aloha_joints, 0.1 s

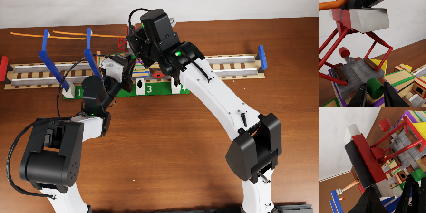R joints 32 120 113 -29 -6 85, 500 84 246, 62 52 -59, -45 -38 -81, 0. L joints -10 113 47 62 22 2, 486 97 165, 84 -54 -6, -54 -84 1, 19. Camera 29 22 899, 37 -1 -93, -4 -100 0
[-0.178, 1.968, 0.815, 1.082, 0.390, 0.037, 0.20, 0.566, 2.096, 1.969, -0.511, -0.107, 1.480, 0.00]

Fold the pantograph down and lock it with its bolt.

[-0.178, 1.968, 0.815, 1.082, 0.390, 0.034, 0.00, 0.565, 2.108, 1.906, -0.490, -0.104, 1.478, 0.00]
